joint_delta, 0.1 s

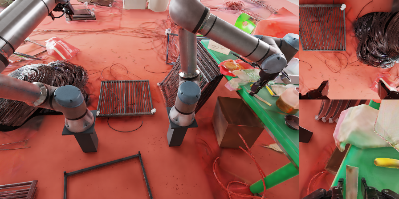R joints -21 -105 123 -107 -89 43, 0 -683 493, 1 1 -100, 45 -89 0, 34. L joints 71 -126 111 -103 -81 -15, 376 355 734, 50 -1 -87, 1 100 0, 87. Camera -571 2 1057, 69 -11 -71, -11 -99 6

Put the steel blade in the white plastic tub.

R499497501498501499466
